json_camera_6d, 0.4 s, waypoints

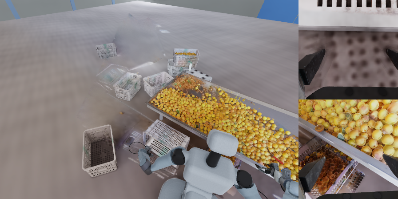R 960 554 1217, 0 -11 99, 100 1 0, 101. L 10 706 1862, 30 34 89, 82 38 -42, 101. Camera 1771, 0 -74 -67
{"right": {"position": [0.960, 0.554, 1.217], "rotation": [0.006, -0.994, -0.107, 1.000, 0.006, -0.004], "gripper": 0.101}, "left": {"position": [0.010, 0.706, 1.862], "rotation": [0.483, -0.859, 0.168, 0.823, 0.379, -0.424], "gripper": 0.101}}

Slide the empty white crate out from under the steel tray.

{"right": {"position": [0.960, 0.554, 1.217], "rotation": [0.006, -0.994, -0.107, 1.000, 0.006, -0.004], "gripper": 0.101}, "left": {"position": [0.005, 0.688, 1.878], "rotation": [0.473, -0.866, 0.161, 0.828, 0.374, -0.418], "gripper": 0.101}}
